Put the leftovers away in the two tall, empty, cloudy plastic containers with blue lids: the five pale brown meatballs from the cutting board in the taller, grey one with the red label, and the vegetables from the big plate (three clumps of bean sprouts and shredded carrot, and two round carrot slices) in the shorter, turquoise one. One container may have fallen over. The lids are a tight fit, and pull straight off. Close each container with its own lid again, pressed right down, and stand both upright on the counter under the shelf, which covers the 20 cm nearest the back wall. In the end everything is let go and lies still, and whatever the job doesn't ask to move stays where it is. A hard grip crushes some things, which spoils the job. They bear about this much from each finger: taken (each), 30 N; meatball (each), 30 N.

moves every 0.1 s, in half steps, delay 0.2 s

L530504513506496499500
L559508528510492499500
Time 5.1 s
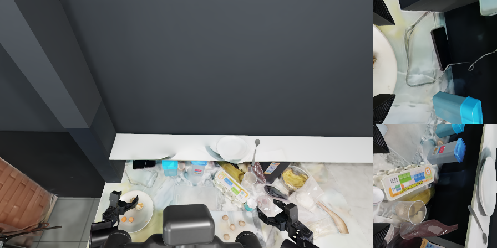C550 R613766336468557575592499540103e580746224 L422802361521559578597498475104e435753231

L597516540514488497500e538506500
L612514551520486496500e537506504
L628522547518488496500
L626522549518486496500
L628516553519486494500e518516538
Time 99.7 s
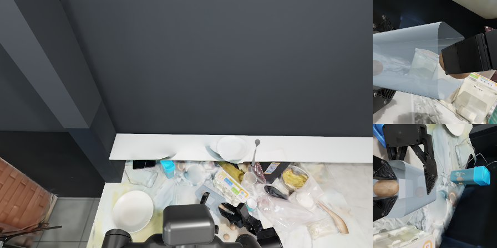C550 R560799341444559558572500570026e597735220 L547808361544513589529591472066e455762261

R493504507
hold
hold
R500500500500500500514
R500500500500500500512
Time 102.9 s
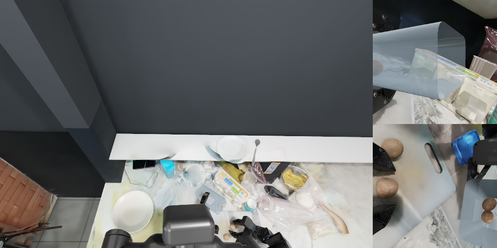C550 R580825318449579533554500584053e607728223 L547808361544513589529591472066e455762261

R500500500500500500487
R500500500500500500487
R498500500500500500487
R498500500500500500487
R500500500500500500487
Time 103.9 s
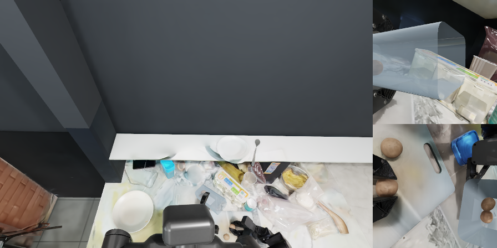C550 R580825318448579533554500584028e607728223 L547808361544513589529591472066e455762261

R500500500500500500504
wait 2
R502470500500502502500
R504438500
R484414524509510509500
R463404546518520518500
R453402555520524522500
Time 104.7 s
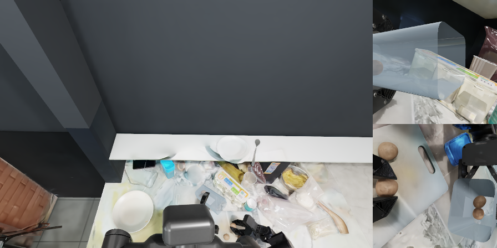C550 R579816319447577535556500583028e606726221 L547808361544513589529591472066e455762261

R454402559520524522500
R450434560516518516500
R450466560511514513500
R449500554507506507500
R455526547
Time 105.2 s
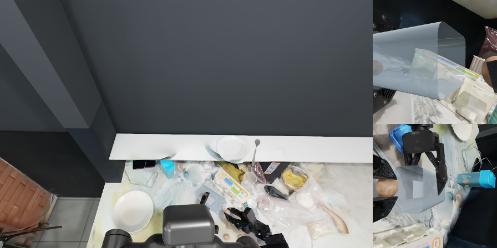C550 R568796333444561556571499571028e596730216 L547808361544513589529591472066e455762261

R460534540
R464532536
R478518520
R493504507
hold
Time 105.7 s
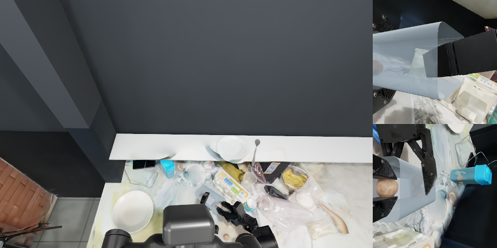C550 R558802344444558559572499570028e594738223 L547808361544513589529591472066e455762261

hold
hold
R502500502500500500514
R502500500500500500512
R500500500500500500509
hold
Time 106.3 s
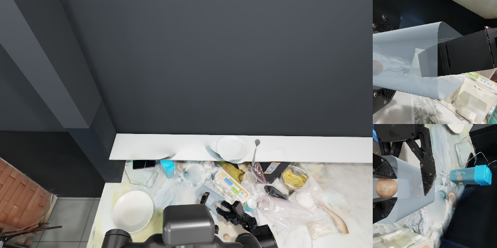C550 R557802344444558559572499570033e594739223 L547808361544513589529591472066e455762261

R516482480
R532464460
R549470435497496494518
R556482418493490491517
R548520401488480485512
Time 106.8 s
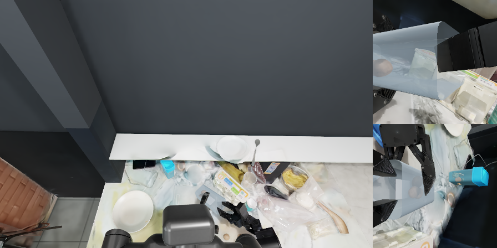C550 R561797339443558558571499571041e596735219 L547808361544513589529591472066e455762261

R537552394486472479505
R533566388482470478500
R531564390482468480500
R525552411486474483500
R521540431489482487500
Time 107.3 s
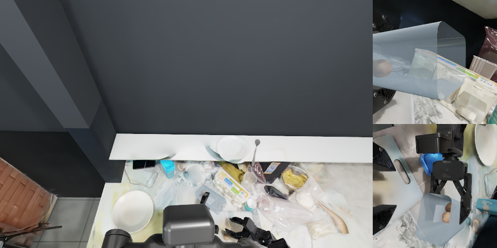C550 R571805314442572538553498585056e601721212 L547808361544513589529591472066e455762261

R510520463493490493500
R505506487
R500500498
hold
hold
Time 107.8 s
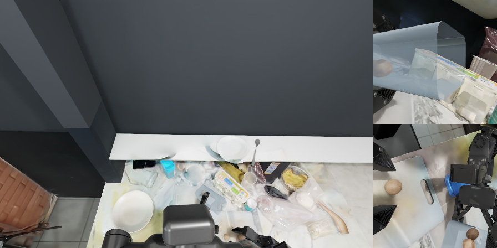C550 R574812302444579526543500591056e604717212 L547808361544513589529591472066e455762261

hold
R490518503
R483538506
R477546510
R475548513
R479540512
R485532510
R493516509500500502494
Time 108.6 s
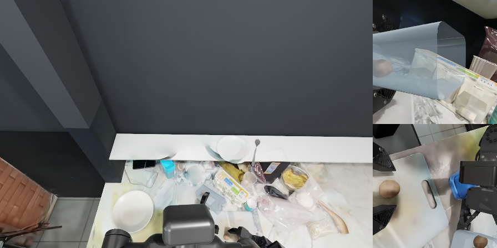C550 R570822303445579526542500591056e604722215 L547808361544513589529591472066e455762261

R497504506500500502494
R498498504502500500487
R498498502502500500487
R498498500500500502487
R500500500500500500487
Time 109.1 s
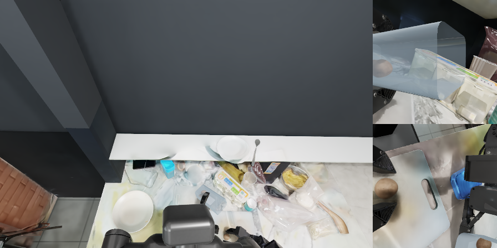C550 R568825304444579526542500591046e604725217 L547808361544513589529591472066e455762261

R500500502500500500487
R500500502500500500487
R500500500500500500487
R500500500500500500487
R500500500500500500494
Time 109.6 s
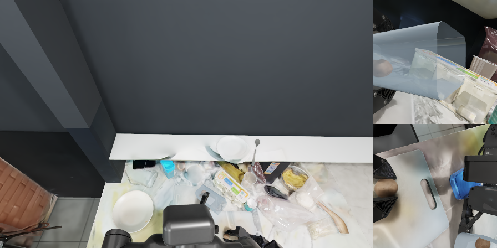C550 R568825305444579526542500591028e604725217 L547808361544513589529591472066e455762261

R500500500500500500494
R500500500500500500494
R500500500500500500504
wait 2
R504466504500502502500
R507434507502504502500
R505416546509518509500
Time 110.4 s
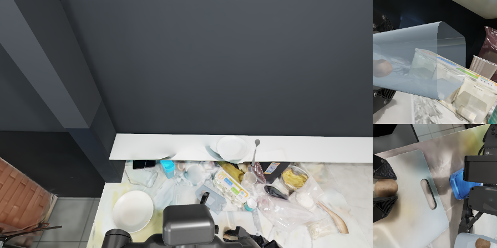C550 R568823305444579526542500591028e603725217 L547808361544513589529591472066e455762261

R496410581514530519500
R494408599518534520500
R495408605520536520500
R486430600518530518500
R480450595514524515500
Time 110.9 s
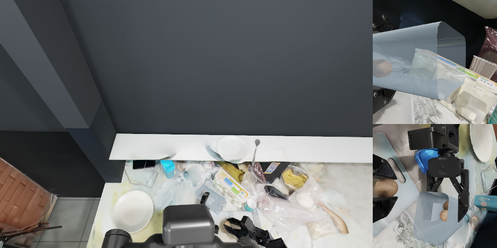C550 R568802321442567546561499579028e598726213 L547808361544513589529591472066e455762261

R465490574509514509500
R456522557504504504500
R458538543e506536542
R460534542e508532541
R476520525
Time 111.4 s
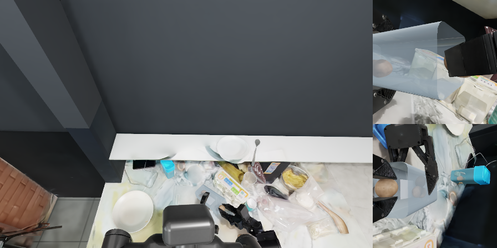C550 R561799340445559559573499569028e592736218 L547808361544513589529591472066e455762261

R491504509
hold
hold
hold
R502500502502498498514
R502498500502500498512
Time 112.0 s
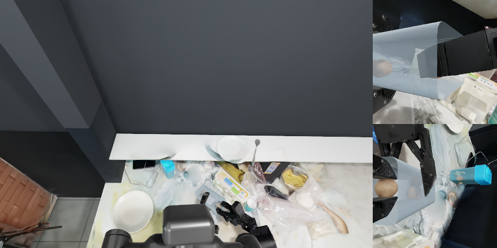C550 R557802344444558559572500569028e593740223 L547808361544513589529591472066e455762261

R500498500500500500508
R496498496
R514482480
R532464462
R556464444498500496518
